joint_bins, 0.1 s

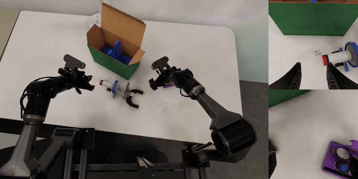R joints 23 92 -60 7 34 -14, 330 -87 114, 37 27 -89, 61 -79 1, 99. L joints 2 55 -45 -16 51 31, 256 246 214, 59 -25 -77, -39 -92 0, 32. Camera -23 2 878, 34 4 -94, 12 -99 0

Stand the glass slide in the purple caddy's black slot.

132 127 126 129 133 123 255 128 128 128 128 128 128 81
